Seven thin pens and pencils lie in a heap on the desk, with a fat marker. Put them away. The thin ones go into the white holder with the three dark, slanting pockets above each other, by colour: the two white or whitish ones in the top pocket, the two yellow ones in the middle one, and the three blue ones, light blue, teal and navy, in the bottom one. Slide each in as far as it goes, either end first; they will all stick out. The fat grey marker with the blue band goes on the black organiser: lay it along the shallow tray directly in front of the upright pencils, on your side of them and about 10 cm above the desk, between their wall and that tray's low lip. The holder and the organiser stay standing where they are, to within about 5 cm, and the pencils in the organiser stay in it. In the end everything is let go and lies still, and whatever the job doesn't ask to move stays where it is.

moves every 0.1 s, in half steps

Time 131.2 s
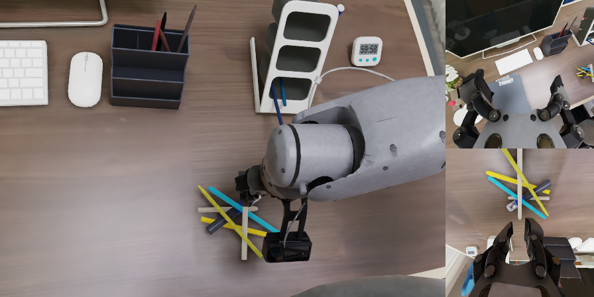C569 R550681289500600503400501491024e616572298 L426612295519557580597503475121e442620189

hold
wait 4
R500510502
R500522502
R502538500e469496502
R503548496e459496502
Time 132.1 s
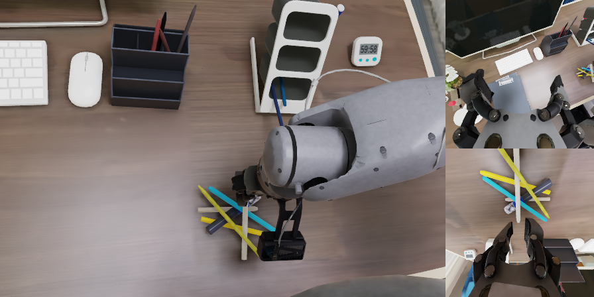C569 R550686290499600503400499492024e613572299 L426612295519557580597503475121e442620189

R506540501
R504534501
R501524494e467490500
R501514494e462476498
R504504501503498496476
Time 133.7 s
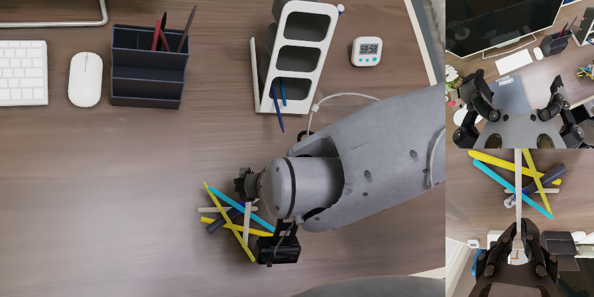C569 R551685294499597526400501493008e602564298 L426612295519557580597503475121e442620189

R497468505530498502492
R495468505528498504492
R495466513516498501492
R496464520
R494452529
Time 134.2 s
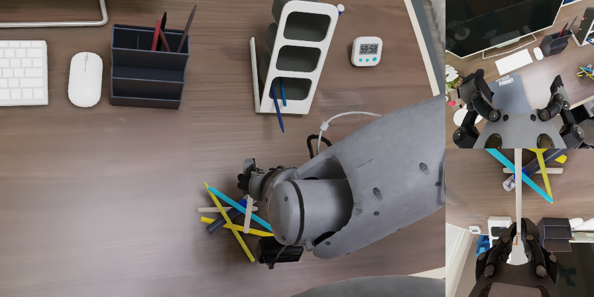C569 R550677298498592540400502492008e600559297 L426612295519557580597503475121e442620189

R496444528
R496450520e509448487
R497460514e501454486
R498478510
R499492504
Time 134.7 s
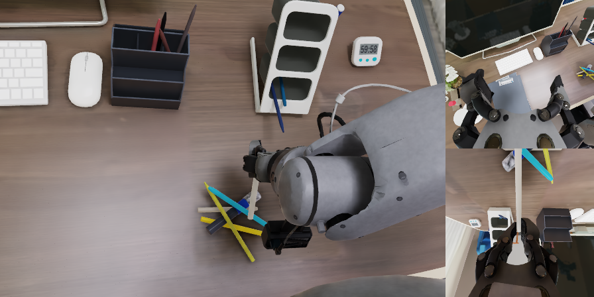C569 R550668302498591541400501492008e602550294 L426612295519557580597503475121e442620189

hold
hold
R500498500497506504492
R500498500495512505492
R502494502490522508492
R501492504485530511492
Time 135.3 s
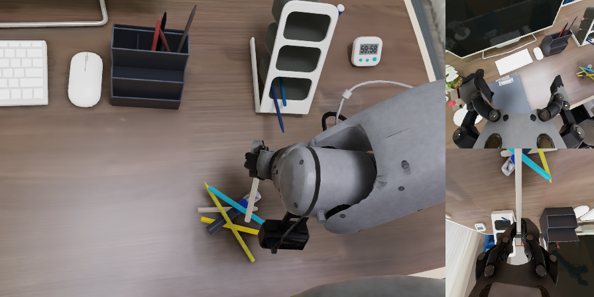C569 R550668302499593535400497503008e605550295 L426612295519557580597503475121e442620189

R502490509483534513492
R502490511483534513492
R502490511483534513492
R502488511485536513492
R502488511485536511492
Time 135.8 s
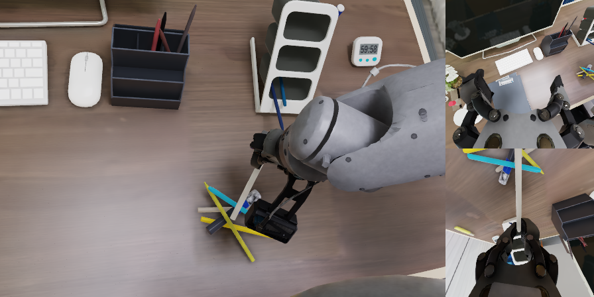C569 R551666302497598521407490534008e613551295 L426612295519557580597503475121e442620189

R504488513484536511492
R504488513484536511492
R504488513485536511492
R504486513486534509492
R505486513484536509492
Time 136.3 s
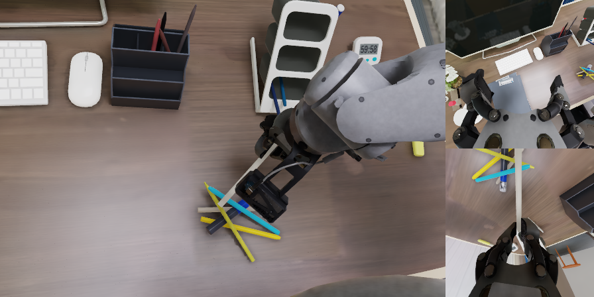C569 R552663304494600507423491563008e620551294 L426612295519557580597503475121e442620189

R505488513486536509492
R505488513486536509492
R505488513484536509492e533514497
R507488516484536509492e533516497
R506490511484536509492
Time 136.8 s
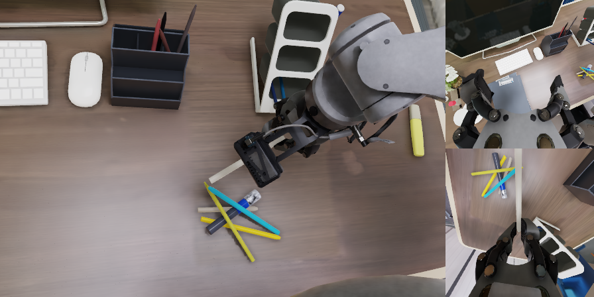C569 R553660306486599495447497585008e627553293 L426612295519557580597503475121e442620189

R508490512484536507492
R508490512485536505492
R509490514485536505492
R510490512485536505492e530516494
R511490515485538505492e532518494
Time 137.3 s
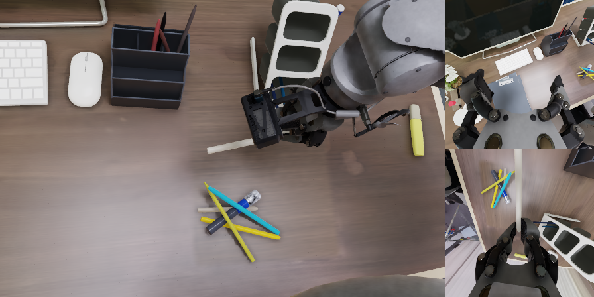C569 R554657309478597487477508597008e633555292 L426612295519557580597503475121e442620189

R508490512482538507492
R510490512483536505492
R510490512485536505492
R510490512485536505492
R512490513483536505492
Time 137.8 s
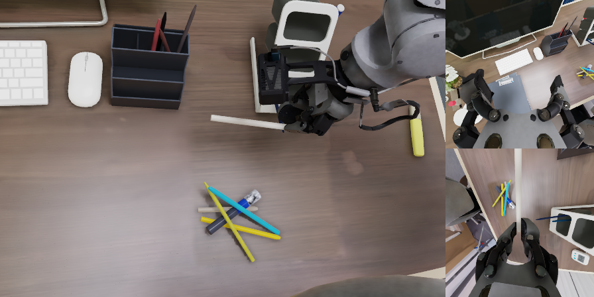C569 R555653311468593481508523597008e639557290 L426612295519557580597503475121e442620189

R512492513483536503492
R514492513483536503492e528522491
R514492513483536503492e529524489
R510490512483538505492
R510490512483536505492
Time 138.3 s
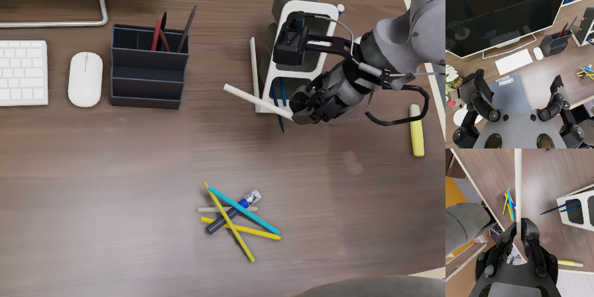C569 R558651314459589479538538585008e645560287 L426612295519557580597503475121e442620189

R511488515481536502492
R511488515481536502492
R511488515483534503492
R513490515483534503492
R513490515483536503492e525520487
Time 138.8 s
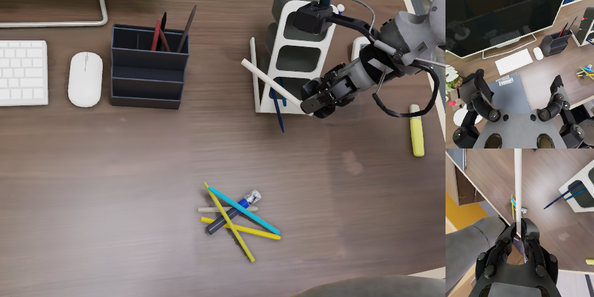C569 R560647318450584479560551562008e649562285 L426612295519557580597503475121e442620189

R513488515481536502492e525522487
R511488515481536502492
R513488519481536502492
R513488519481534502492
R513488519482534500492
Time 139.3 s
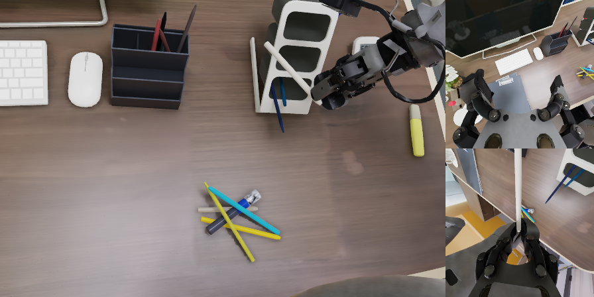C569 R563644322443580482575559530008e654565282 L426612295519557580597503475121e442620189

R511490518482536500492
R511492518481536502492
R511494516481536502492e519520486
R511494516482534500492e517520487
R507494514481534502492
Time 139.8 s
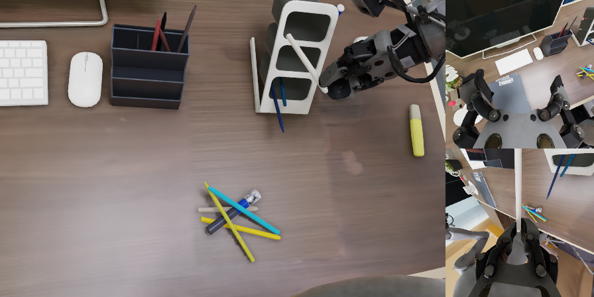C569 R566642326438578487579562498008e657567279 L426612295519557580597503475121e442620189

R507496516482534500492
R506504520484530501492
R503508525485526501492
R502524539492516500492
R500534549496506499492
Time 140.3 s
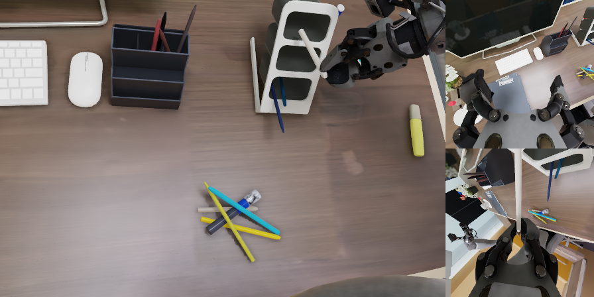C569 R567645334435576493574561471008e656570280 L426612295519557580597503475121e442620189

R496540552
R494540550
R498528530e476524520
R497526524e481524514
R495524525
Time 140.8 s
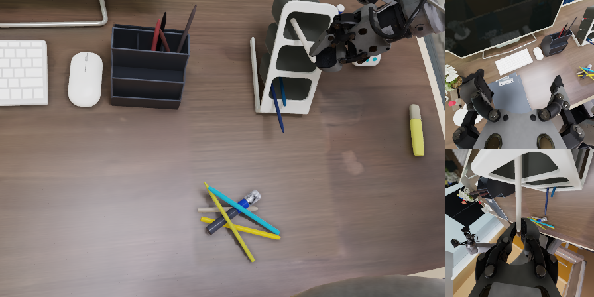C569 R566652344436576492574560470008e649574286 L426612295519557580597503475121e442620189

R495526525
R496522520
R497518516
R498516512
R500514510
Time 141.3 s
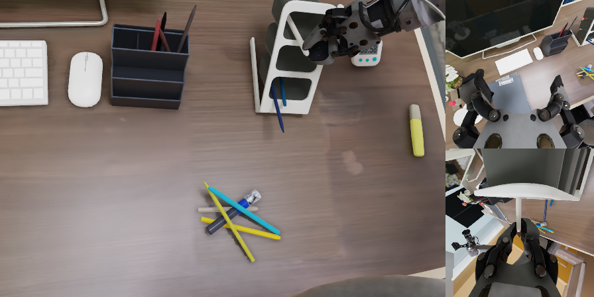C569 R566655348435576493574560470008e644577289 L426612295519557580597503475121e442620189

R500514510
R500514510
R498514508
R499510504
R500508500
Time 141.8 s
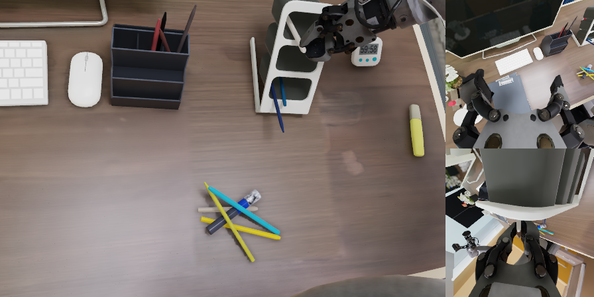C569 R565657351435576493574560470008e641578291 L426612295519557580597503475121e442620189

R500506498
R500504498
R502504498
R502504498
hold
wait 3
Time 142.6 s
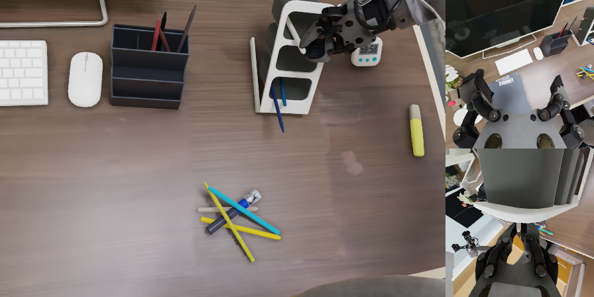C569 R565658351436576492574560470008e641578291 L426612295519557580597503475121e442620189

R500500500500500500514
R500500500500500500513
R504494499500500500510
R509488498
R517474487506496501500
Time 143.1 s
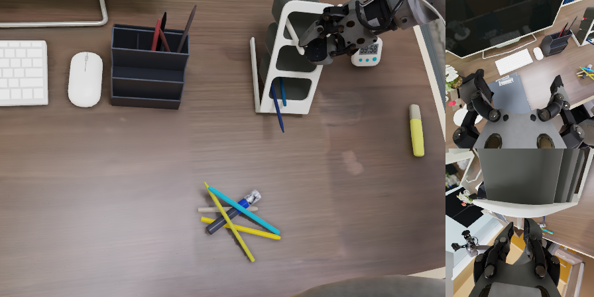C569 R566657350436576492575560472020e643578290 L426612295519557580597503475121e442620189

R525462478510490500500
R521472457515486499500
R510488439516482499500
R505496434515484499500
R501506437513484498500
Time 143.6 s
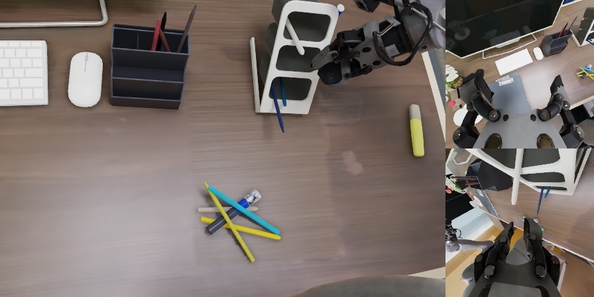C569 R569654337438578493578561490020e653574283 L426612295519557580597503475121e442620189

R497514434515484499500e537514467
R496520430515482499500e537518467
R496512450508490502500
R493514454510490502500
R493522445515484499500
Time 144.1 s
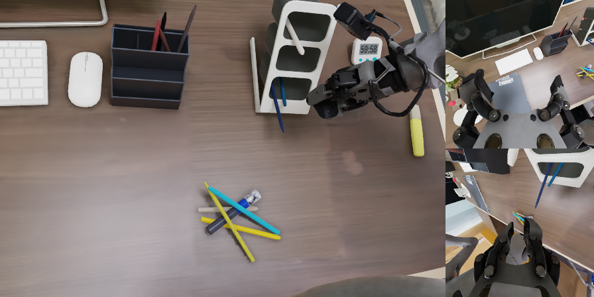C569 R568657325439579495579561506020e660576277 L426612295519557580597503475121e442620189

R492528429513482498500
R496520450508490500500
R495520452508488500500
R493528445515484499500
R490534431515480499500
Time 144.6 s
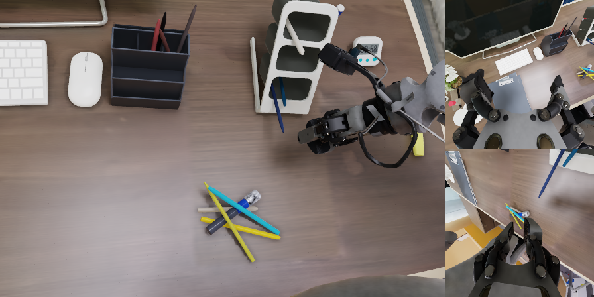C569 R565665310442581496578557527020e663578273 L426612295519557580597503475121e442620189

R493520454508488500500
R493520456510488500500e509518486
R492528449519480498500e509522486
R492526447513482498500
R491526451515480499500
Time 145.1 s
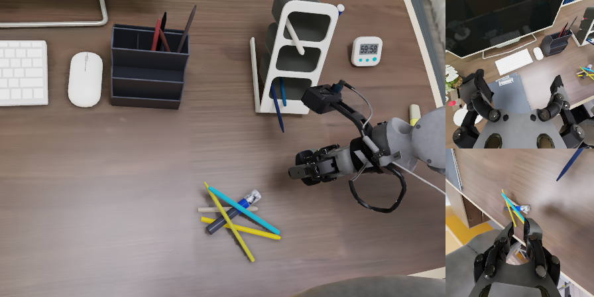C569 R563671298444583498573551546020e665581271 L426612295519557580597503475121e442620189

R492532447523476498500
R490532441523472498500
R490528449521472498500
R494516470513482498500
R493514474513482498500
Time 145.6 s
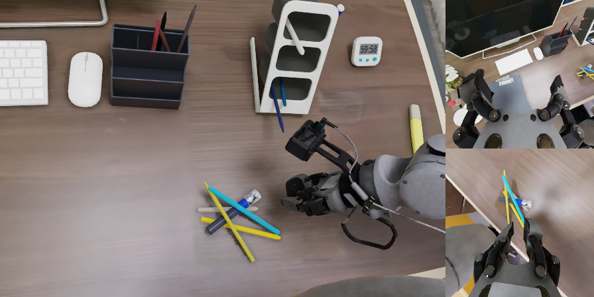C569 R562678288445584501562539568020e664583271 L426612295519557580597503475121e442620189

R492516478519478498500
R493514476513482498500
R496512481513484498500e498510500
R496510487515484499500e498510500
R495508485513486498500
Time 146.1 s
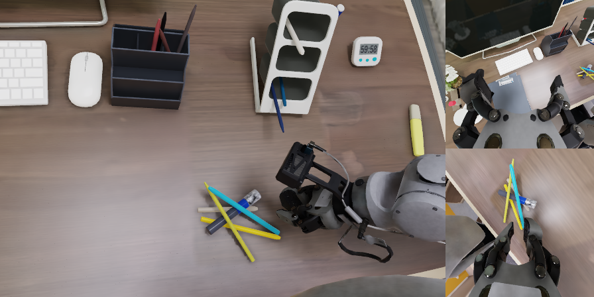C569 R561681284446584504550527582020e663585273 L426612295519557580597503475121e442620189

R496506489510488500500
R496508489510486500500
R498508491513484498500
R496508489515484499500
R496506491510488500500
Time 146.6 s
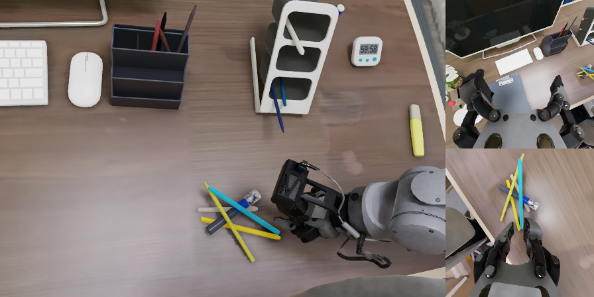C569 R560683282447584507539517591020e661585274 L426612295519557580597503475121e442620189

R497502495504494499500
hold
hold
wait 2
R498508502500500500505
R496518501500500500505
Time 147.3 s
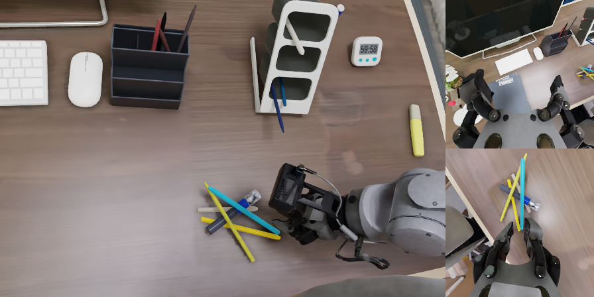C569 R559683281447584507537516592021e661585275 L426612295519557580597503475121e442620189

R492536500
R488550498
R488552498
R488548498
R490536500
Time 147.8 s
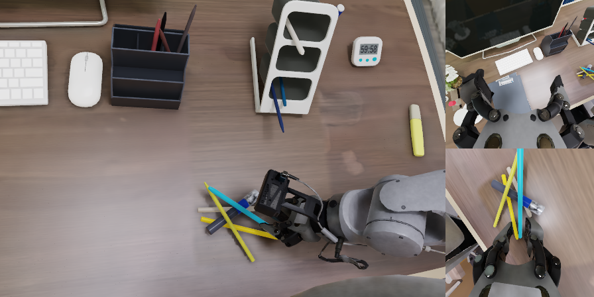C569 R557695281447585507537516592024e655592279 L426612295519557580597503475121e442620189

R492528498e492526498
R496518501e497520495
R498512500
R498504500500502502475
R496500499500502502475
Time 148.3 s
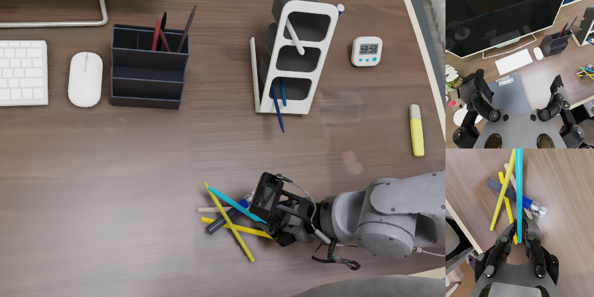C569 R556698281447584507537516591010e654595279 L426612295519557580597503475121e442620189

R500500500500500500487
R500500502500500500493
R500500502500500500493
R500500502500500500493
R500494500
R500486500
R500474502498504502493
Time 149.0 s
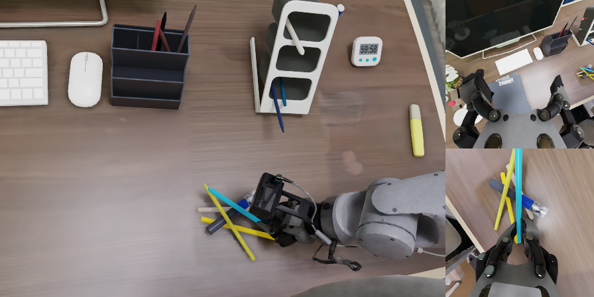C569 R556697281447584506537517591008e654594278 L426612295519557580597503475121e442620189

R501464504493508503493
R506462511487514505493
R509464516480518506493
R516466524478520506493
R517466528478522506493
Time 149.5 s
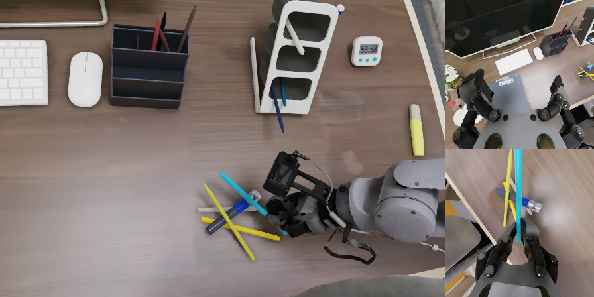C569 R558689282444583501547531583008e659591275 L426612295519557580597503475121e442620189

R515474527485518505493
R512482523491512502493
R508490512496506501493
R503494507
hold
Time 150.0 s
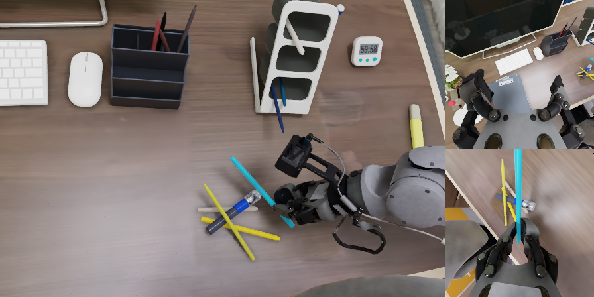C569 R560685286442581499553539575008e663588272 L426612295519557580597503475121e442620189

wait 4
R506492509496504501493
R511482516491508502493
R523470535483516505493
R531460547476522507493
R536462556476526505493
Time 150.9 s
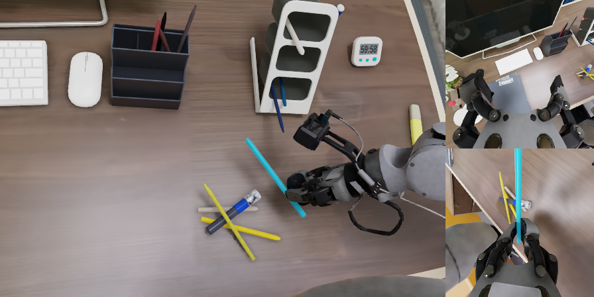C569 R564679291439579494558551563008e666586269 L426612295519557580597503475121e442620189

R534466552476526505493
R529470547474526507493
R528474544474526507493
R525480540474526507493
R522484535474526507493
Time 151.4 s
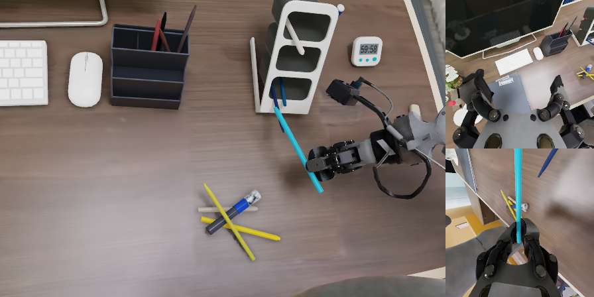C569 R571672302432572490566567534008e668583265 L426612295519557580597503475121e442620189

R519488528474526507493
R516492524474526507493
R514496519473524505493
R513496517473524505493
R511498518472524507493e501516494
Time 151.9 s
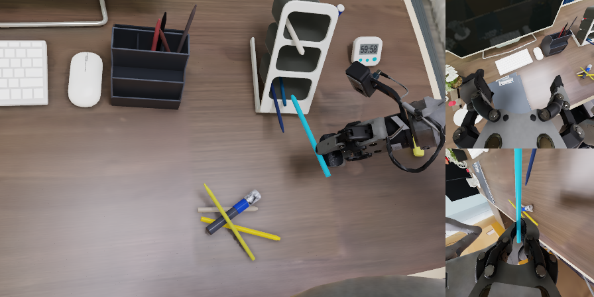C569 R574669308425565490565576501008e669584265 L426612295519557580597503475121e442620189

R509500514472526507493e502518492
R509502514472526507493
R508502512470524506493
R506510520476520505493
R502516523481516504493
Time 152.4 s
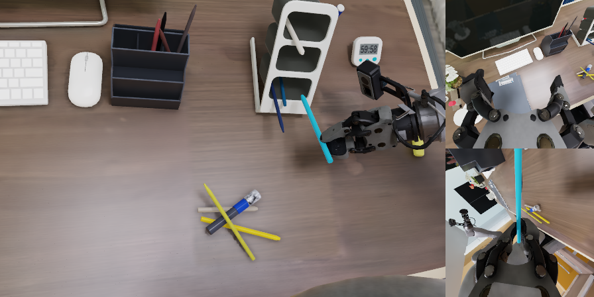C569 R576668314418557493556576467008e668587265 L426612295519557580597503475121e442620189

R499528535487508502493
R499536545
R496540550
R496540548
R496526530
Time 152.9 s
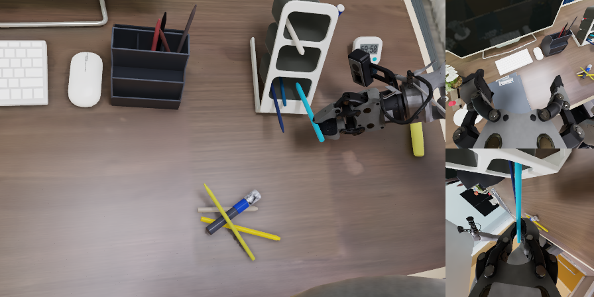C569 R577676325418556493555575463008e660592273 L426612295519557580597503475121e442620189

R495524524
R497526524e477526514
R498528522e477528512
R497524516
R498520512
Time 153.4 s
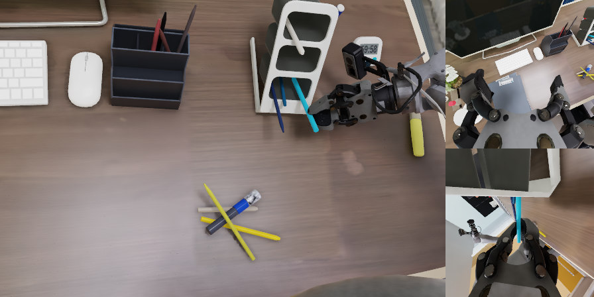C569 R577681330418556493555575462008e655597276 L426612295519557580597503475121e442620189

R498516512
R498514510
R496512507
R497512505
R497512505
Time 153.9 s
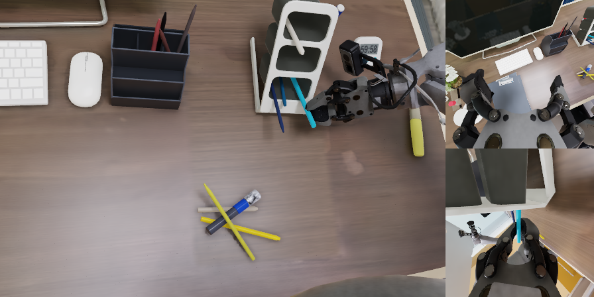C569 R577684334418557493555575463008e652599279 L426612295519557580597503475121e442620189

R497510504
R498506502
R496502497
R496502497
R498502498
R498502498
R498502498
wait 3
R500500500500502500514
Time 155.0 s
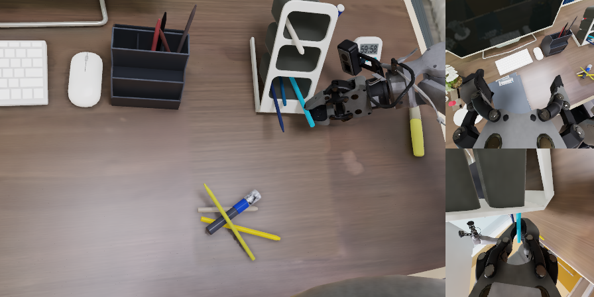C569 R577685334418556492555575463008e651599279 L426612295519557580597503475121e442620189

R500500498500502500514
R507496497500500500511
R513492498
R525478489503496496500
R535466480506492493500
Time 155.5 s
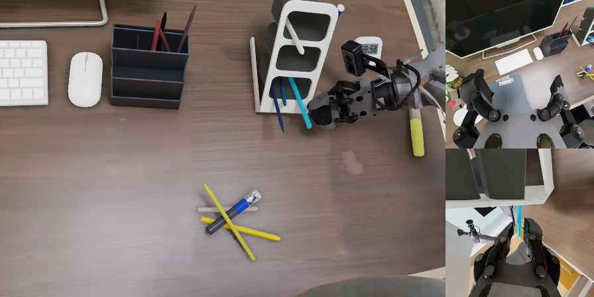C569 R579682332419557491556574464020e654597277 L426612295519557580597503475121e442620189

R529454459509486487500
R515448436512480482500
R487456434513480484500
R469470441511482486500
R461480441509482486500
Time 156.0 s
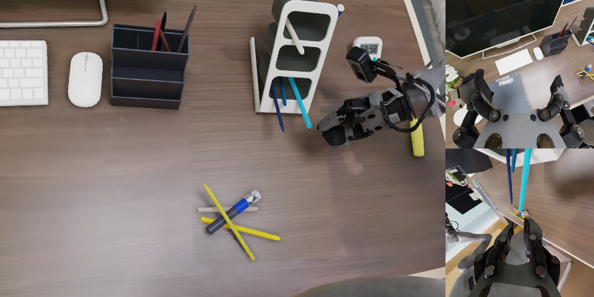C569 R578674318430570485571567481020e663588272 L426612295519557580597503475121e442620189

R451486447511482488500
R446492452511482488500e495506505
R442496452509482486500e487512512
R457496469506488493500
R455500469507486493500
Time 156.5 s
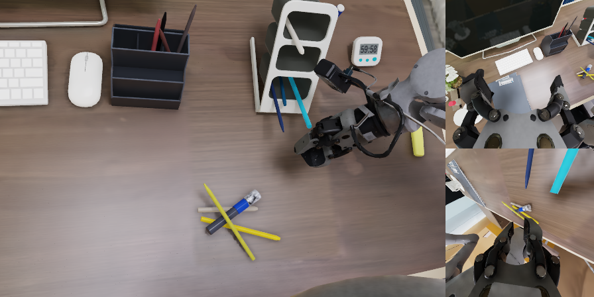C569 R567673308440578482580560495020e660588274 L426612295519557580597503475121e442620189

R449508467511484488500
R435504456509480487500
R437506459509478484500
R437510461512476482500
R451506470511480488500
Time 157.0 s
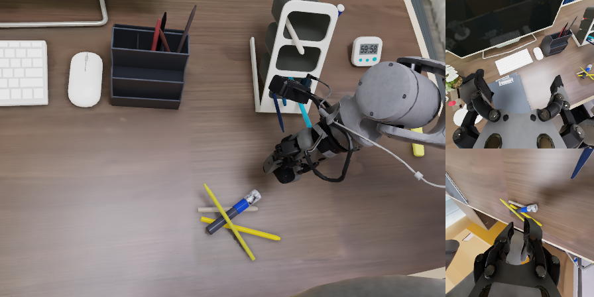C569 R555675300454587480587548512020e652590282 L426612295519557580597503475121e442620189

R455508472511478488500
R453514472514474480500
R447512469515470478500
R452512474515472478500
R472508486511482488500
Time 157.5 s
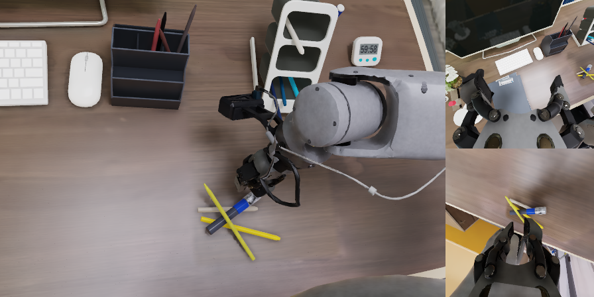C569 R543678293474595482588531536020e633589293 L426612295519557580597503475121e442620189

R476506487511482488500
R482510490511480484500
R480506488509482487500
R485506493511484488500
R489508496511482486500e438468514
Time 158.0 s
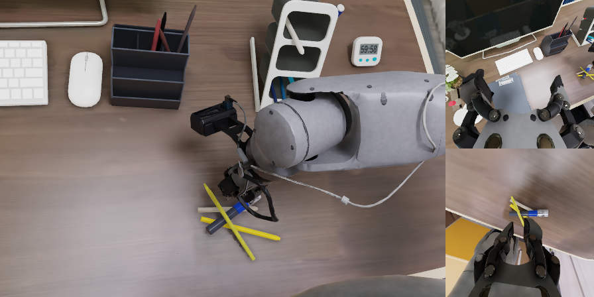C569 R540680290486598487585518549020e621586296 L426612295519557580597503475121e442620189

R487506493509482487500e436464514
R492504498508488489500
R492504498508488489500
R493506496509484487500
R491508496511482486500
